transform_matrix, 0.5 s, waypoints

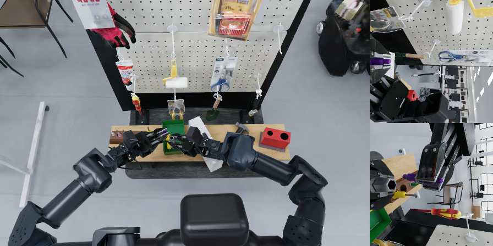R 437 118 310, 38 85 -37, 91 -41 -1, 20. L 435 143 387, 53 -82 -18, -84 -54 -3, 11. Camera 15 48 1322, 44 1 -90, -1 -100 -2
right matrix: 0.157 0.913 0.377 0.437 0.339 -0.409 0.847 0.118 0.927 -0.005 -0.374 0.310; gripper: 0.020
left matrix: 0.072 -0.842 0.535 0.435 -0.174 -0.538 -0.825 0.143 0.982 -0.033 -0.185 0.387; gripper: 0.011

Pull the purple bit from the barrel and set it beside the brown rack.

right matrix: 0.217 0.818 0.532 0.456 0.311 -0.575 0.757 0.108 0.925 0.001 -0.379 0.280; gripper: 0.000
left matrix: 0.170 -0.892 0.420 0.439 -0.500 -0.445 -0.743 0.185 0.849 -0.084 -0.521 0.343; gripper: 0.000
